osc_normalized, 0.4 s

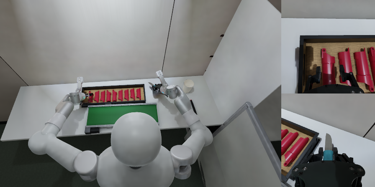R 641 -179 124, 68 35 -64, 46 -89 0, 23. L 613 370 79, 62 -8 -78, 3 -99 13, 43. Camera -149 -12 1237, 54 -4 -84, -5 -100 1

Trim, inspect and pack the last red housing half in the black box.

[0.000, 0.000, 0.000, 0.000, 0.000, 0.000, 1.00, -0.271, -0.175, 0.392, 0.010, 0.005, 0.002, -0.83]
